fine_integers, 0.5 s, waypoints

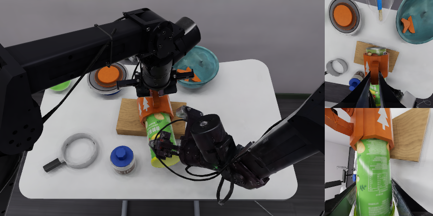R 248 -21 75, 42 67 -62, 11 -71 -69, 67. L 358 -2 149, 22 6 -97, 17 -98 -2, 15. Camera -33 -27 708, 53 1 -85, 0 -100 -1
24842,-2099,7544,-22983,730,-5598,6669,35840,-204,14905,-30664,-2656,-3486,1454

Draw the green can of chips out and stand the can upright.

17003,-3557,8104,-22919,853,-5610,5012,35841,-203,14908,-30666,-2657,-3485,0
